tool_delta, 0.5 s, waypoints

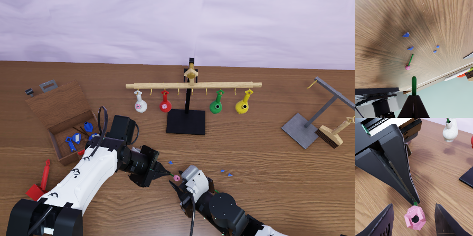R 14 709 190, -68 30 67, 71 1 71, 37. L -19 734 217, 73 68 -2, 37 -37 85, 3. Camera 849, 2 88 47, 100 -2 0

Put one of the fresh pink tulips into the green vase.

R500501501500500499463 L500500501501500500497
